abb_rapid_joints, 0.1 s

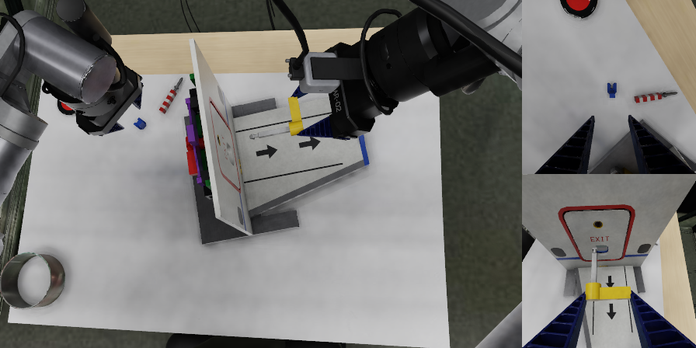R joints -75 -63 96 -67 23 -60 -24, 381 -167 210, -13 75 -65, 98 18 0, 55. L joints -44 12 -21 -68 16 93 7, 425 147 90, 10 14 -98, 81 -59 0, 45. Camera 155 -203 856, 21 13 -97, 3 -99 -13
T_ROB_R: MoveAbsJ [-74.5,-63.4,95.5,-67.3,23.0,-59.9,-23.9], vmax, fine, tool0;
T_ROB_R: g_MoveTo 55.1;
T_ROB_L: MoveAbsJ [-44.3,12.5,-21.5,-67.7,16.4,93.1,7.0], vmax, fine, tool0;
T_ROB_L: g_MoveTo 45.0;

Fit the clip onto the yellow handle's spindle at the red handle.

T_ROB_R: MoveAbsJ [-75.1,-62.4,95.6,-66.6,23.4,-60.7,-23.8], vmax, fine, tool0;
T_ROB_R: g_MoveTo 13.7;
